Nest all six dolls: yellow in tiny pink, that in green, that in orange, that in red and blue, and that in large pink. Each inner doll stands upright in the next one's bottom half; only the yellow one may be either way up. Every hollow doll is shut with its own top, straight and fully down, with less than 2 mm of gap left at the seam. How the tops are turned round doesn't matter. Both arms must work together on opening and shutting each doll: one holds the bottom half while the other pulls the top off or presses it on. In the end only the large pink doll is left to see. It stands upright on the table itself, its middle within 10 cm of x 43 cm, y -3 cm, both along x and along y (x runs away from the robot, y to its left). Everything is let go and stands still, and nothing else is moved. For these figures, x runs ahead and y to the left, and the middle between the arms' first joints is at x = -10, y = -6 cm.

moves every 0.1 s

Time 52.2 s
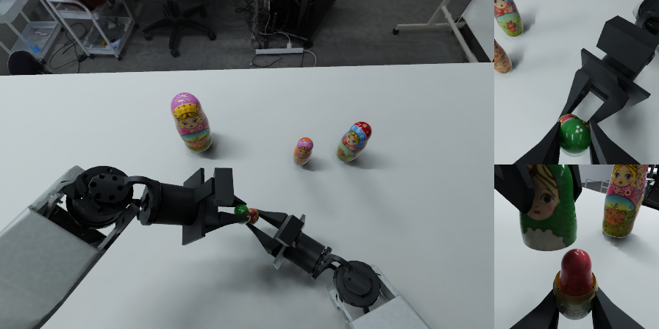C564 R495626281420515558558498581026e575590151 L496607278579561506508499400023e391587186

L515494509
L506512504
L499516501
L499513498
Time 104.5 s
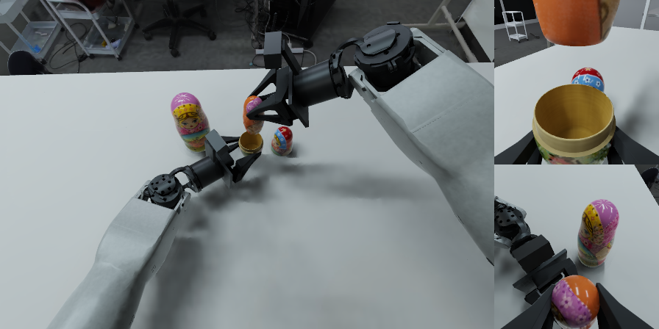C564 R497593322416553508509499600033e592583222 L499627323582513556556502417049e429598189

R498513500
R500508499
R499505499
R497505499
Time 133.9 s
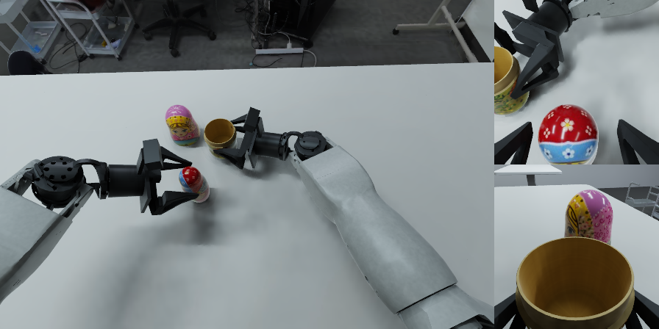C564 R478631331405514527527499596073e561594216 L468620298583552521525498403064e385583185

L501505504500500500460
L500501503500500500460
L500499503501500500460
L500499503501500500460
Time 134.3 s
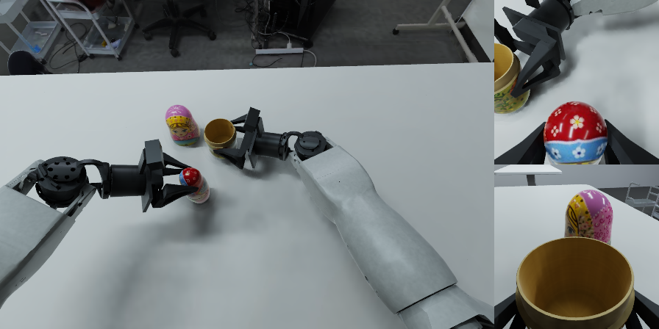C564 R478631331405514527527499596073e561594216 L468621299583552521525499403045e385583186

L500499502500500500460
L499499502
L499499502
L499499502
hold
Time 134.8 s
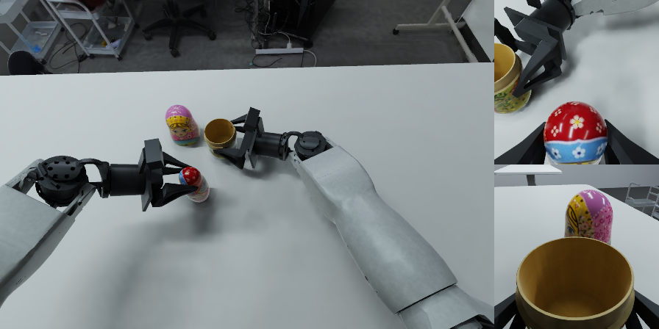C564 R478631331405514527527499596073e561594216 L468621299583552521525499403045e385583186

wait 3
L501488500
L501476501
L504455509501499500490
L505440517501497500490
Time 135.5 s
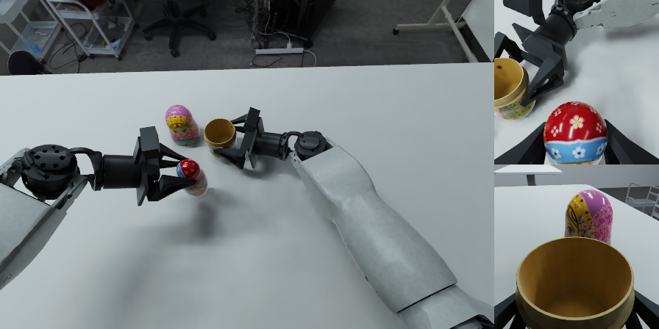C564 R478631331405514527527499596073e561594216 L469610301582553522527498404045e384583189

L512442532502497499490
L511464526
L511472531501498500490
L510483519
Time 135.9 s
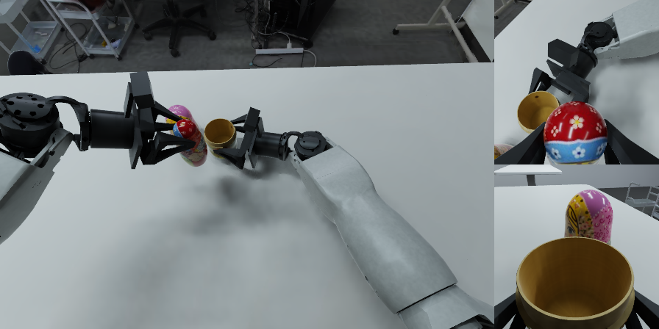C564 R478631331405514527527499596073e561594216 L472596312581554525530499405045e386583199

L514480528
L509483524
L512477537501498499490
L514485538500497499490
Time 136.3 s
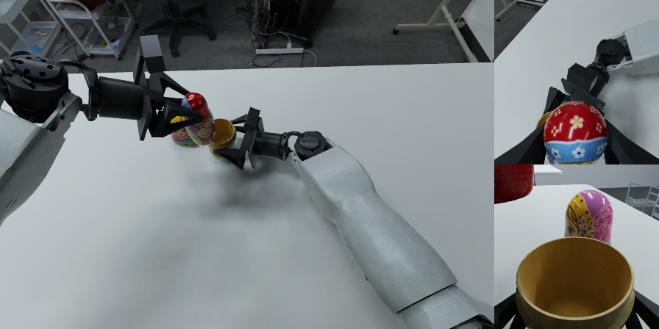C564 R478631331405514527527499596073e561594216 L476590323581553526531499405045e391583210

L516494539
L510505523501498499490
L504514510
L502515500
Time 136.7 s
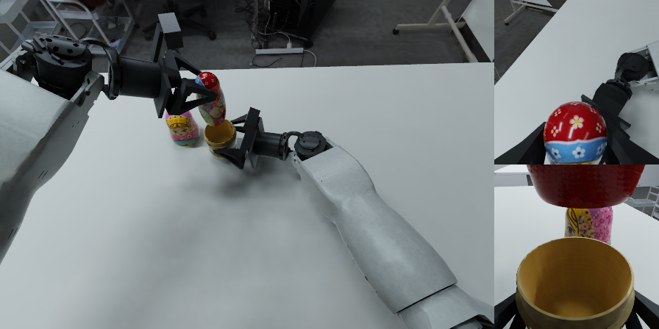C564 R478631331405514527527499596073e561594216 L480591332581552529534499406045e397584217

L500513498
L501508498
L503507498
L502505498
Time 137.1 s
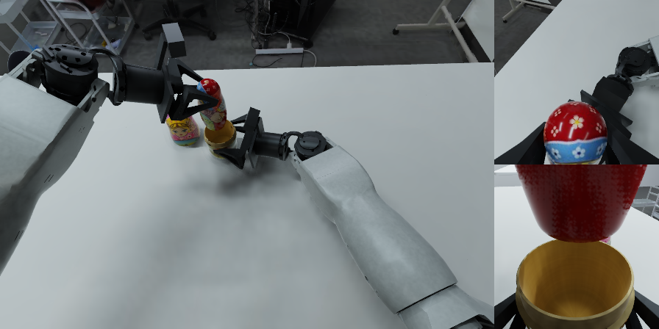C564 R478631331405514527527499596073e561594216 L480594332581552528533499406045e397585217

L501504498
L501503498
L500502498
L500502498
L500502498
L501502499
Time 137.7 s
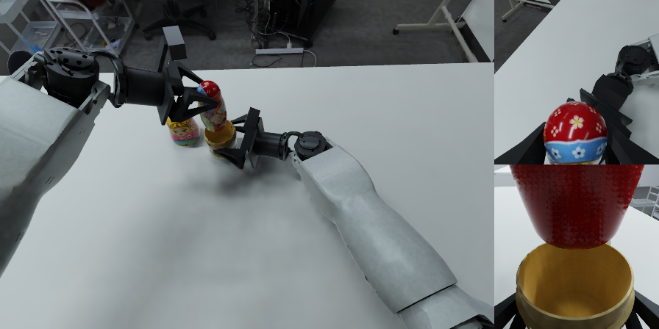C564 R478631331405514527527499596073e561594216 L480594331581552528533499406045e397585216

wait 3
L501502499
L503503498
L503508498
L502510499
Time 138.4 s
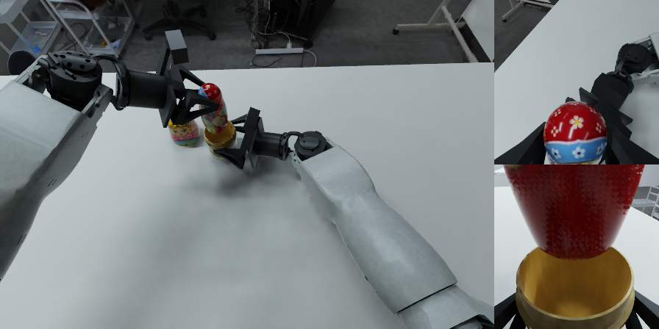C564 R478631331405514527527499596073e561594216 L480596331581552528533499406045e397585216

L501511500
L500511500
L500517500
L501524499
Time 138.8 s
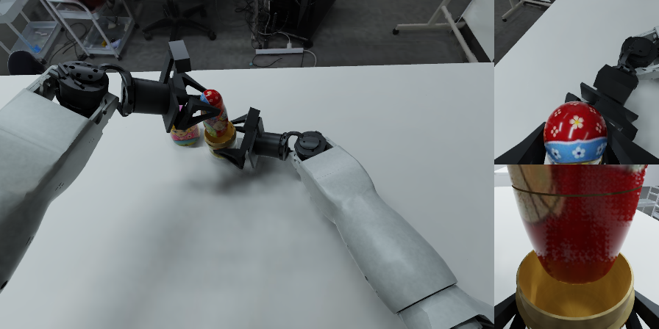C564 R478631331405514527527499596073e561594216 L480601331581552528533500406045e398586215

L501532499
L501537498
L501531499
L501524499
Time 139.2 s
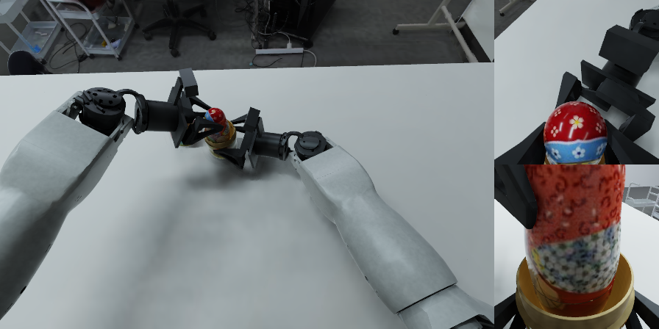C564 R478631331405514527527499596073e561594216 L480615331580553528533499406045e400587213

L501513500
L501507500
L501502500
hold
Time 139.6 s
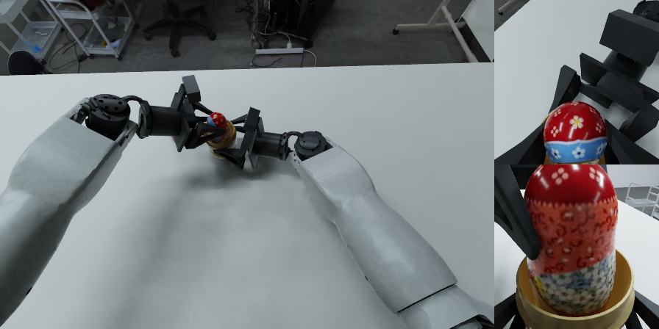C564 R478631331405514527527499596073e561594216 L481617330580552528533499406045e401588213

hold
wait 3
L500500500500500500515
L500500500500500500515
L500489500500500500514
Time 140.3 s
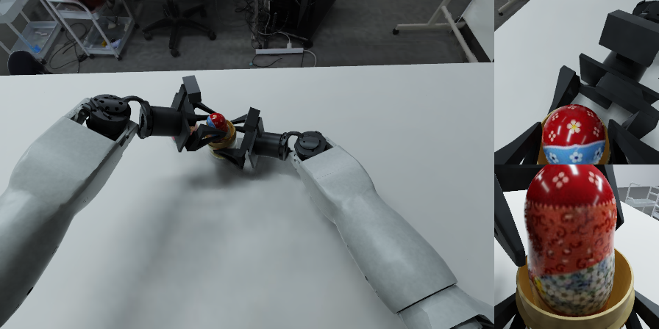C564 R478631331405514527527499596073e561594216 L481617330581552528533499406057e401588213

L500477500
L492458503500500501532
L484446504500500501532
L459468511501500500519
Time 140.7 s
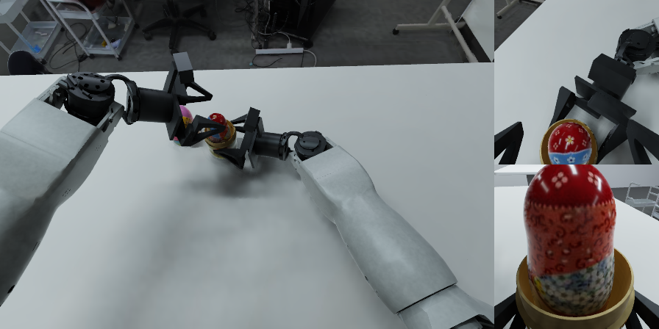C564 R478631331405514527527499596073e561594216 L479602330582551527532498405088e398586214

L439497517
L433523516
L438529510498499502500
L452521507
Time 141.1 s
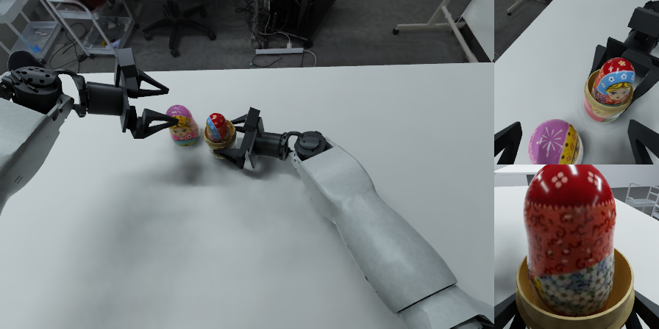C564 R478631331405514527527499596073e561594216 L454608337580553528533500406090e389581215

L461515507
L472510506
L478507505
L486502504
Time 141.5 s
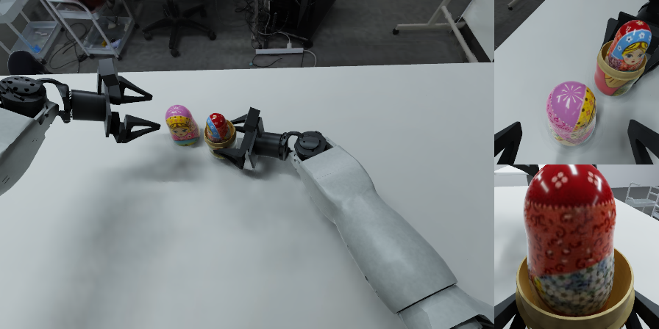C564 R478631331405514527527499596073e561594216 L444613338580553528534499406090e387579215

L492499504
L496498503
L498497502
L499497501
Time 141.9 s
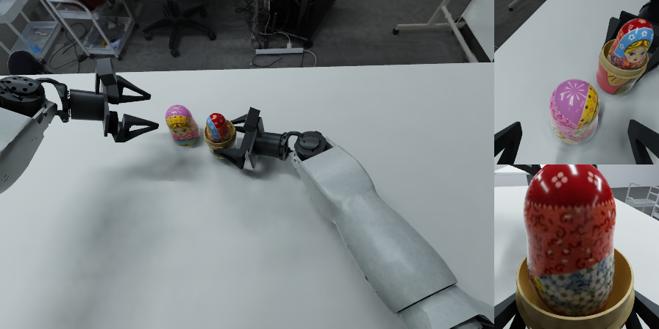C564 R478631331405514527527499596073e561594216 L443613338580552528533499406090e387579215

L499497501
L499498501
L499498501
L499498501
L500498501
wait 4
L511507503
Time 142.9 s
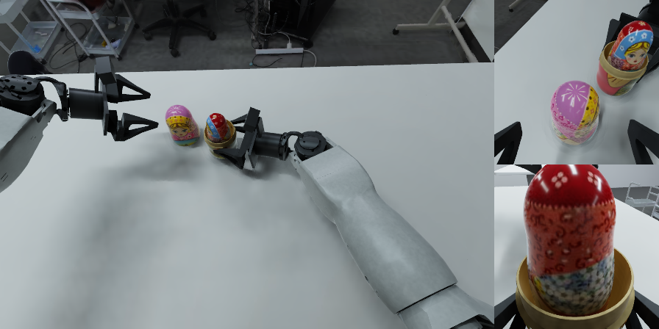C564 R478631331405514527527499596073e561594216 L443613339581552528533499406090e387580216

L523514507
L529525510
L536533509
L524532506
